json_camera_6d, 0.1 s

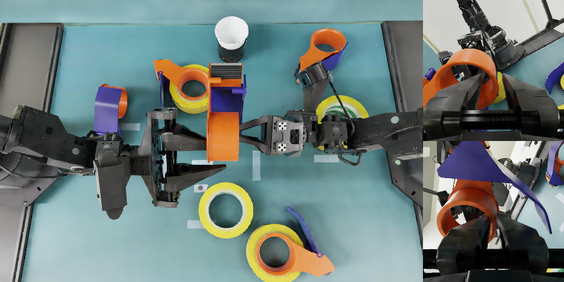R 31 -10 481, -100 -2 2, 2 -5 100, 6. L 7 26 454, 100 1 -4, 0 96 27, 26. Camera 679, -4 -28 -96
{"right": {"position": [0.031, -0.010, 0.481], "rotation": [0.015, -0.999, -0.053, 0.024, -0.052, 0.998], "gripper": 0.006}, "left": {"position": [0.007, 0.026, 0.454], "rotation": [-0.038, 0.274, -0.961, 0.004, 0.962, 0.274], "gripper": 0.026}}

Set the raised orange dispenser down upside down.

{"right": {"position": [0.038, -0.010, 0.480], "rotation": [0.017, -0.998, -0.054, 0.019, -0.054, 0.998], "gripper": 0.000}, "left": {"position": [-0.002, 0.026, 0.454], "rotation": [-0.035, 0.272, -0.962, 0.001, 0.962, 0.272], "gripper": 0.026}}
